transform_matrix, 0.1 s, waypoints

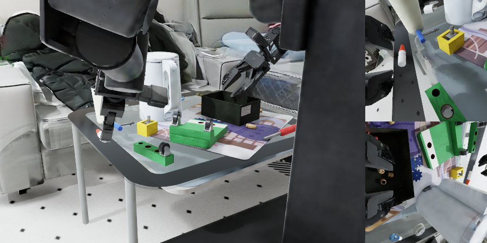R 374 -184 92, 26 66 -71, 95 -5 31, 43. L 342 281 58, 67 -5 -74, -68 36 -64, 41. Camera -527 573 387, 80 -50 -33, -53 -85 0
right matrix: -0.170 0.950 0.263 0.374 0.753 -0.047 0.657 -0.184 0.636 0.310 -0.707 0.092; gripper: 0.043
left matrix: -0.300 -0.679 0.670 0.342 -0.930 0.364 -0.047 0.281 -0.212 -0.637 -0.741 0.058; gripper: 0.041

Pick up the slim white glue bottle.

right matrix: -0.176 0.949 0.261 0.374 0.752 -0.042 0.658 -0.184 0.636 0.312 -0.706 0.091; gripper: 0.044
left matrix: -0.626 -0.404 0.667 0.342 -0.577 0.816 -0.046 0.283 -0.526 -0.414 -0.743 0.058; gripper: 0.043
